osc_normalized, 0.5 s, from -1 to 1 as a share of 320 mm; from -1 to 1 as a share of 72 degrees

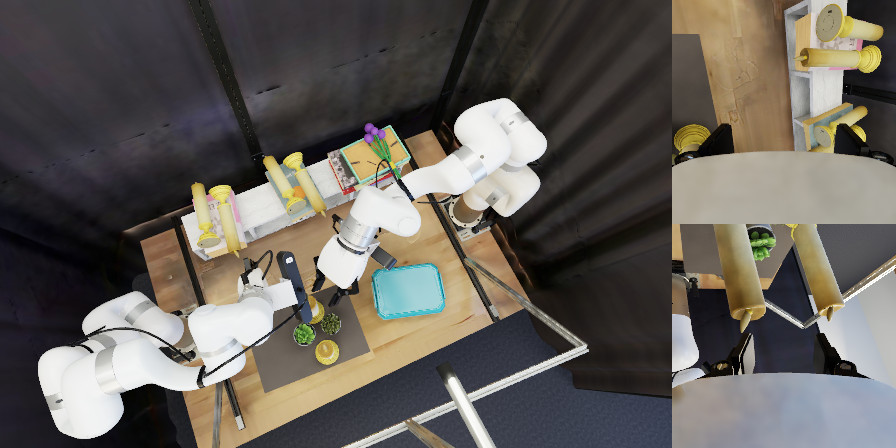R -134 71 413, -46 65 -61, -89 -39 25, 53. L -29 214 405, 48 -6 -87, 87 -9 49, 89. Camera -294 112 1481, 29 -13 -95, -41 -91 0

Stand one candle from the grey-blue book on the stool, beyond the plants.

[0.073, -0.004, 0.071, -0.028, 0.034, -0.021, -0.21, 0.000, 0.000, 0.000, 0.000, 0.000, 0.000, -1.00]
